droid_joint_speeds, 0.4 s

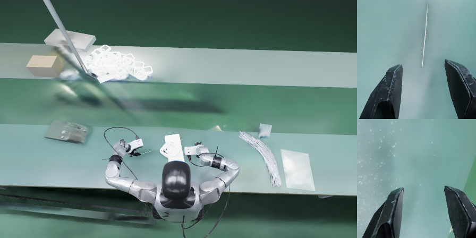R joints -60 -55 65 -30 -5 64 44, 316 -112 63, 48 12 -87, 86 11 50, 38. L joints -55 85 -62 16 -36 12 -63, 285 258 48, 16 -42 -89, -92 -38 1, 38. Camera -150 6 1191, 51 0 -86, 3 -100 1

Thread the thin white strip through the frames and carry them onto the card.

[0.03, -0.27, -0.16, -0.15, 0.10, -0.11, 0.09, 0.45, -0.05, 0.10, 0.02, 0.02, -0.01, -0.03, -0.15, 0.45]
